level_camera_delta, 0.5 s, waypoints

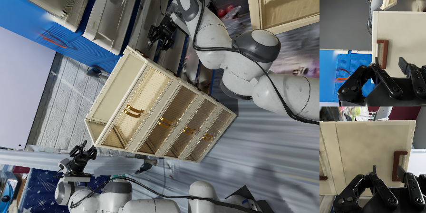R -531 524 598, -76 2 -64, -2 -100 0, 50. L -954 499 225, 73 -1 68, 2 100 0, 50. Camera 1373, -63 67 39, 73 68 0

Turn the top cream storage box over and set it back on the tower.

R500499501500500499501 L501499501499500501499
